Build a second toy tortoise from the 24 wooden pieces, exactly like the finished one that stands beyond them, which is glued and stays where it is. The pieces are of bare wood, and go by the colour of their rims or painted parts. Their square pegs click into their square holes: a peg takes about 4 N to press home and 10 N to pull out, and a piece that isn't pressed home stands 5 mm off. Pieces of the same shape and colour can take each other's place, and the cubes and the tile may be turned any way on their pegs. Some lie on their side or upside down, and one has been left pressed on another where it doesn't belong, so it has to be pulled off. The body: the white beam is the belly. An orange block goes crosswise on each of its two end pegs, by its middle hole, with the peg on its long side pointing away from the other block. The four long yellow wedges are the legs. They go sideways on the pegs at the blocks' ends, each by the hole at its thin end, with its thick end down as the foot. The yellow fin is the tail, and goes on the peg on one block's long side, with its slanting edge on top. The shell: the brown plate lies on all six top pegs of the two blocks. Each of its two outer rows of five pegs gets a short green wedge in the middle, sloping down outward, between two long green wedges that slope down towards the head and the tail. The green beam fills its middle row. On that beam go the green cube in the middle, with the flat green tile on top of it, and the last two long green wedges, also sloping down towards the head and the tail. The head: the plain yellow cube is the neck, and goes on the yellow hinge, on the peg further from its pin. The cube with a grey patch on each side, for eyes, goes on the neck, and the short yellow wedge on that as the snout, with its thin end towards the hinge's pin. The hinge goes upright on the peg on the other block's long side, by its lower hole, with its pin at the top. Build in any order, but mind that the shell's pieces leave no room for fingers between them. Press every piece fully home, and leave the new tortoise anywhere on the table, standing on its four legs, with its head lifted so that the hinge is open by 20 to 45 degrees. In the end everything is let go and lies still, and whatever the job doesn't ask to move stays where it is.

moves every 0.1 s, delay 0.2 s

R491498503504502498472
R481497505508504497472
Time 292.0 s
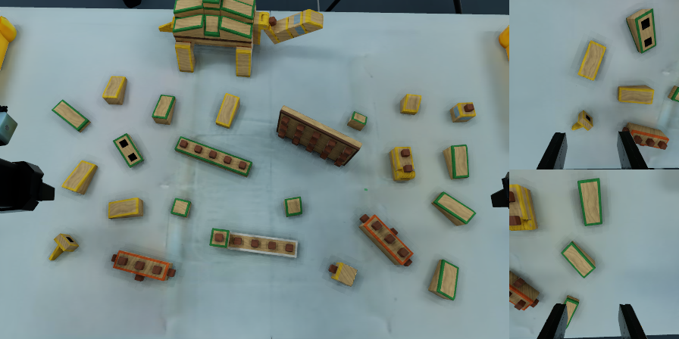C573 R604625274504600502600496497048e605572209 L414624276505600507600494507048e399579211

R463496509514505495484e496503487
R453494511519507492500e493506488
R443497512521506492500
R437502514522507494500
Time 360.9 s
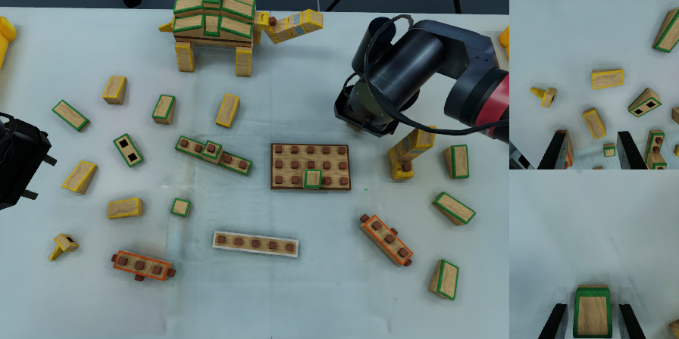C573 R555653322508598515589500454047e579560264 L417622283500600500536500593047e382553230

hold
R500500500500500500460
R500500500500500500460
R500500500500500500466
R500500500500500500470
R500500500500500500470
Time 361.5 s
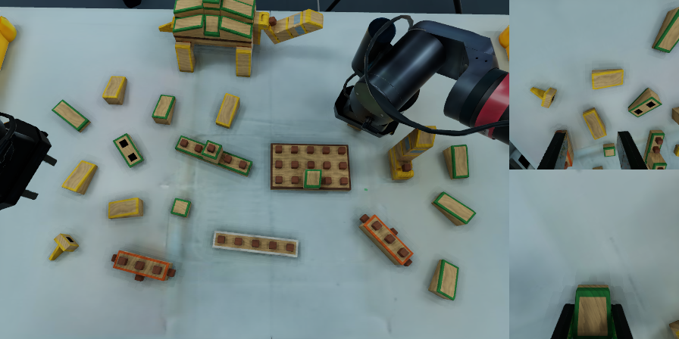C573 R555654322508598515589500454031e579560264 L417622283500600500536500593047e382553230

R500500500500500500470
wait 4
R500491500
R500482500
R495473497500496500490
R488469493500493501490
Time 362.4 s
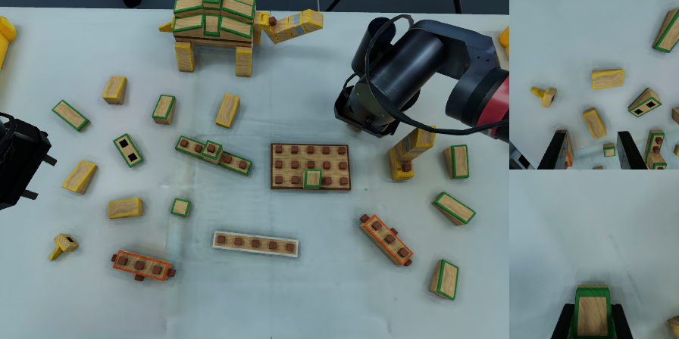C573 R555652322509598515589499454031e581559264 L417622283500600500536500593047e382553230

R472475482500486501490
R461482474501480500490
R456490469501478500490
R460493471500480500490
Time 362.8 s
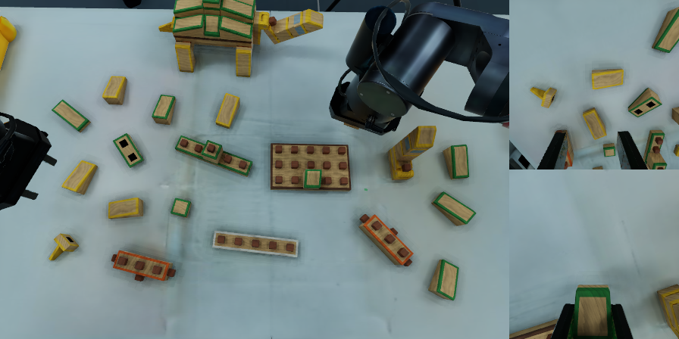C573 R547642316506599516595500467031e585555264 L417622283500600500536500593047e382553230

R467501476500483500490e492511498
R472507482501485500490e491514497
R486512488500492500490
R495513495
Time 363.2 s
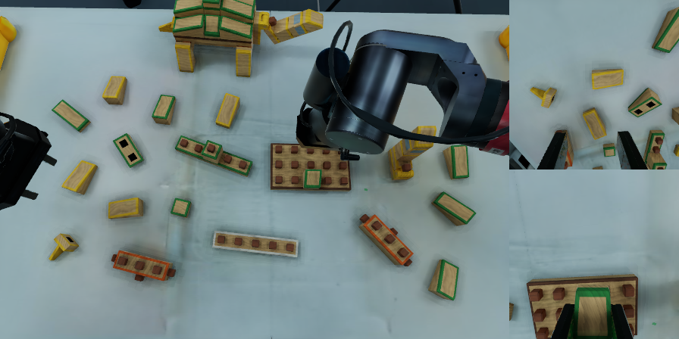C573 R532641306501598518600500494031e584557264 L417622283500600500536500593047e382553230

R501508500
R500503499
hold
hold
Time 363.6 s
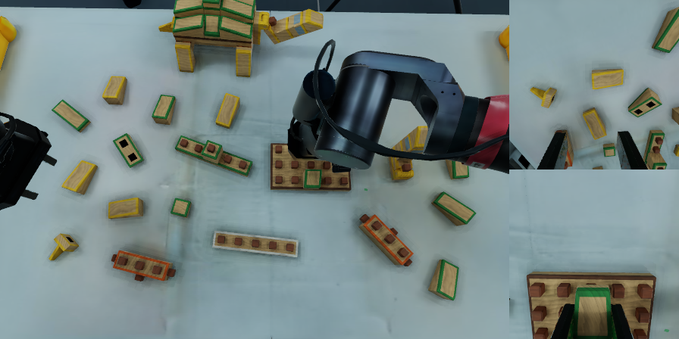C573 R530645304501598518600500499031e582560263 L417622283500600500536500593047e382553230

R499502500500501500490
R498505500500502501490
R498506500
R500505500
R500504500
